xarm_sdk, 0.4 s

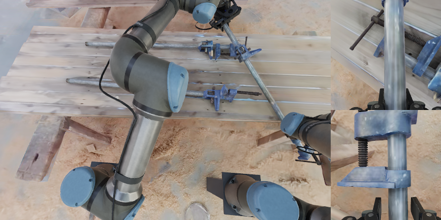R 281 -555 -5, 4 2 -100, -55 84 0, 43. L 787 -227 140, 16 -37 -91, -42 81 -41, 26. Camera 67 -1 758, 36 7 -93, 8 -100 -4
right.set_servo_cartesian([280.9, -554.6, -4.5, -179.8, 2.9, -146.6])
right.set_gripper_position(418)
left.set_servo_cartesian([787.0, -226.8, 140.4, -156.1, -1.4, -153.4])
left.set_gripper_position(247)

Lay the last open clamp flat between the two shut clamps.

right.set_servo_cartesian([279.6, -553.8, -10.6, -180.1, 3.1, -146.7])
right.set_gripper_position(322)
left.set_servo_cartesian([787.0, -226.8, 140.3, -156.1, -1.4, -153.4])
left.set_gripper_position(2)
